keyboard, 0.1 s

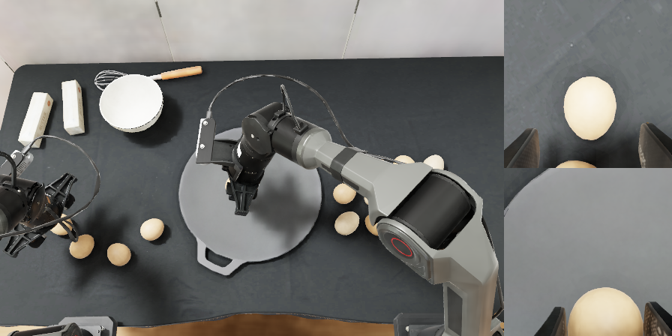R -45 775 287, -26 96 -5, 7 7 99, 41. L -393 787 226, -22 97 13, 52 0 86, 56. Camera 866, -2 92 38, 100 2 0

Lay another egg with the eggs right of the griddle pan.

R> d31 e2 x6
